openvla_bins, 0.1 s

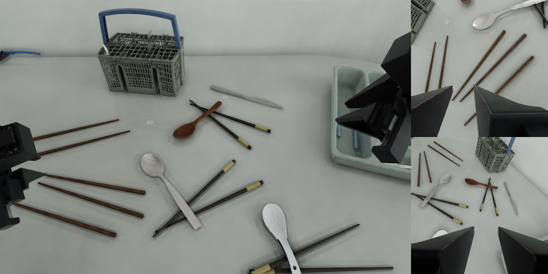R 205 -35 371, -40 7 92, 58 -76 31, 33. L -274 47 418, 11 18 98, 41 89 -21, 26. Camera 467, 0 -70 -72

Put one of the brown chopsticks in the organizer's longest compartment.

119 128 139 117 117 112 92 129 132 136 114 134 147 75
